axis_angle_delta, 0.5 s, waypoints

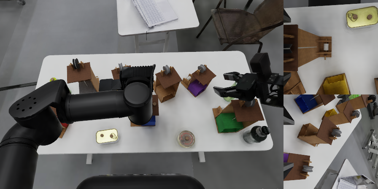R 478 -298 273, 51 60 -62, 76 -65 -1, 67. L 430 4 203, 0 -3 -100, 100 1 0, 84. Camera 147 -11 875, 43 2 -90, 0 -100 -2

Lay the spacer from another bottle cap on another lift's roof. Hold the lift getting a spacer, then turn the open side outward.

right position: 3.0 -7.0 1.0; rotation: -0.89 0.44 -0.09 1.9; gripper: 6.8
left position: 1.5 0.5 5.0; rotation: 0.08 0.01 -1.00 6.2; gripper: 8.5
